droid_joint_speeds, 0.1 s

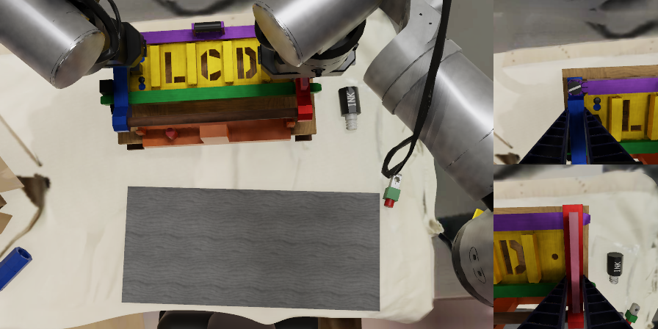R joints -89 -23 78 -41 -85 76 -54, 503 -98 106, 12 -4 -99, 5 -100 5, 21. L joints -81 44 -81 -61 84 60 48, 530 179 94, 26 -4 -97, 4 -100 5, 21. Camera 304 1 749, 10 -3 -100, 0 -100 3

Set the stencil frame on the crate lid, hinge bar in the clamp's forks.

[0.06, 0.02, 0.02, 0.01, 0.02, -0.07, 0.00, 1.00, 0.05, -0.06, -0.01, 0.08, -0.02, -0.06, 0.02, 1.00]
